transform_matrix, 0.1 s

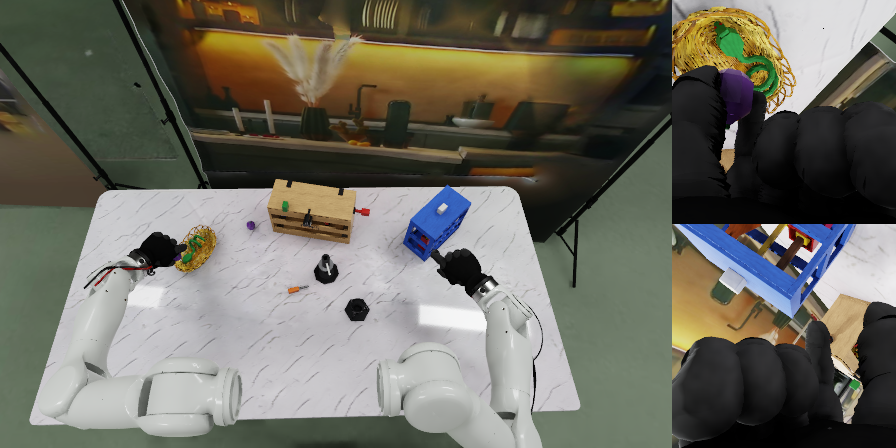R 393 -378 177, 34 43 -83, -84 -26 -48, 34, tips -5 -123 194, 0 -178 195, 10 -130 121, 20 -128 110, 29 -125 98. L 472 438 109, 8 -2 -100, 95 -31 8, 22, tips -39 139 183, -38 182 183, -16 137 116, -2 136 108, 9 134 100. Camera -108 -41 1298, 50 -2 -87, -4 -100 0
right matrix: 0.419 -0.841 0.342 0.393 -0.865 -0.255 0.432 -0.378 -0.276 -0.476 -0.835 0.177; gripper: 0.034; thumb: -0.005 -0.123 0.194; index: 0.000 -0.178 0.195; middle: 0.010 -0.130 0.121; ring: 0.020 -0.128 0.110; little: 0.029 -0.125 0.098
left matrix: 0.314 0.946 0.084 0.472 0.950 -0.313 -0.015 0.438 0.012 0.085 -0.996 0.109; gripper: 0.022; thumb: -0.039 0.139 0.183; index: -0.038 0.182 0.183; middle: -0.016 0.137 0.116; ring: -0.002 0.136 0.108; little: 0.009 0.134 0.100

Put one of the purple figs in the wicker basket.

right matrix: 0.419 -0.841 0.342 0.393 -0.865 -0.255 0.432 -0.378 -0.276 -0.477 -0.834 0.177; gripper: 0.037; thumb: -0.004 -0.123 0.194
left matrix: 0.486 0.869 0.092 0.493 0.865 -0.493 0.096 0.411 0.129 0.032 -0.991 0.098; gripper: 0.000
